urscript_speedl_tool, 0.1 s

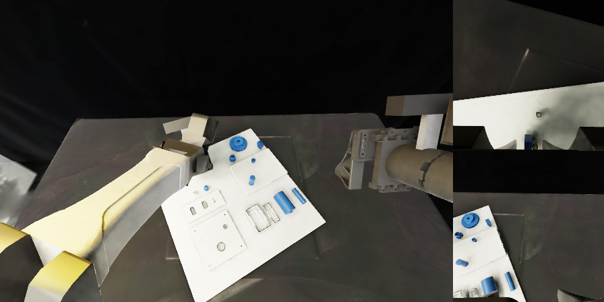R 261 345 182, -6 69 73, 100 1 7, 74. L -98 517 285, -22 79 57, 94 0 35, 33. Camera 553, -1 83 56, 100 1 0

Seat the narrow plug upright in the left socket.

speedl(in_tool([0.000, 0.000, 0.000, 0.00, 0.00, 0.00]), a=5) # right
rq_move(0) # right
speedl(in_tool([0.025, -0.001, 0.004, 0.05, 0.02, -0.05]), a=5) # left
rq_move(138) # left
